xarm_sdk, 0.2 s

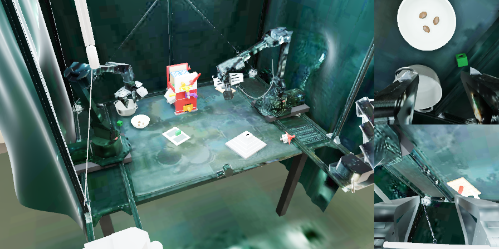R 93 -239 174, 34 -56 -76, 54 77 -34, 44. L 199 307 132, 5 1 -100, -52 85 -2, 54. Camera -1021 484 936, 73 -30 -62, -38 -93 0
right.set_servo_cartesian([92.8, -239.1, 174.2, -156.1, 34.2, 159.1])
right.set_gripper_position(680)
left.set_servo_cartesian([199.3, 306.7, 131.5, -179.1, 2.9, -148.7])
left.set_gripper_position(833)

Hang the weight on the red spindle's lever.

right.set_servo_cartesian([125.4, -238.9, 152.4, -157.9, 34.5, 151.7])
right.set_gripper_position(691)
left.set_servo_cartesian([200.3, 323.9, 118.6, -180.3, 2.0, -146.9])
left.set_gripper_position(850)
